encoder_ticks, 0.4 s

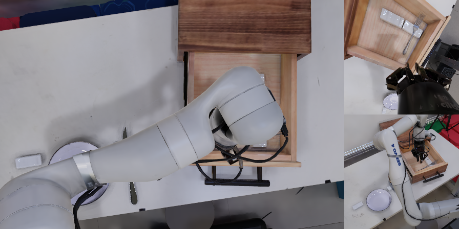R joints 57 78 147 -74 146 91 178, 445 -27 174, -11 -7 -99, -73 -67 13, 27. Camera 418 83 1003, 7 2 -100, 27 -96 0
2693,2938,3719,1206,3709,3086,4074,27

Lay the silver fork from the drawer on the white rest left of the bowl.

2566,3060,3778,1419,3661,3160,3826,28
